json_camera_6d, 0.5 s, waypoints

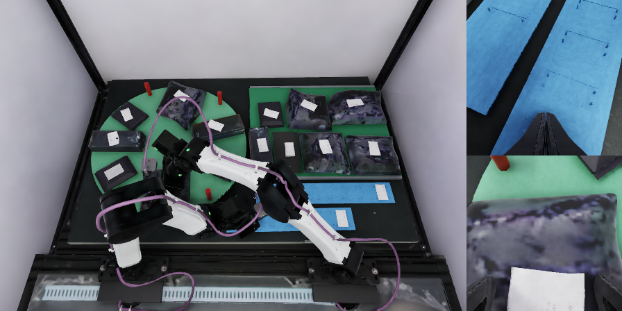R -216 87 976, -52 44 73, -1 -86 51, 73. L 84 198 982, 69 9 72, 39 80 -46, 0. Camera 965, -2 -51 -86
{"right": {"position": [-0.216, 0.087, 0.976], "rotation": [-0.855, -0.255, -0.451, -0.011, -0.861, 0.508], "gripper": 0.073}, "left": {"position": [0.084, 0.198, 0.982], "rotation": [0.616, -0.597, -0.513, 0.386, 0.797, -0.464], "gripper": 0.000}}

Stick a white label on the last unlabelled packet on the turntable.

{"right": {"position": [-0.179, 0.046, 0.912], "rotation": [-0.835, -0.251, -0.490, -0.022, -0.874, 0.485], "gripper": 0.066}, "left": {"position": [0.077, 0.205, 0.988], "rotation": [0.643, -0.594, -0.483, 0.386, 0.796, -0.466], "gripper": 0.000}}
